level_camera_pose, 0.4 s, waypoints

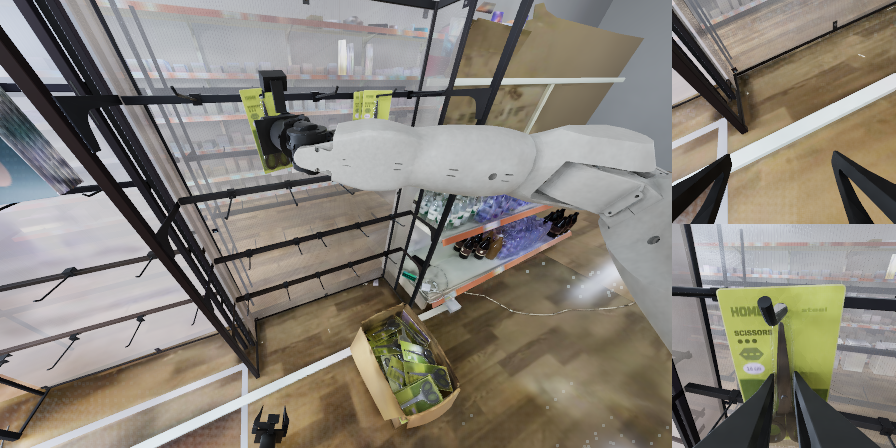R -157 71 500, -54 -4 84, 84 -5 54, 18. L -278 1110 196, -13 37 92, 96 28 2, 89. Base. Head -9 35. Camera 1257, -1 58 82, 100 1 0
R461518375446496584584495554018 L430778299487537592596528502089 B500500500 E500500

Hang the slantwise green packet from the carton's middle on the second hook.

R459518376449490585586500552000
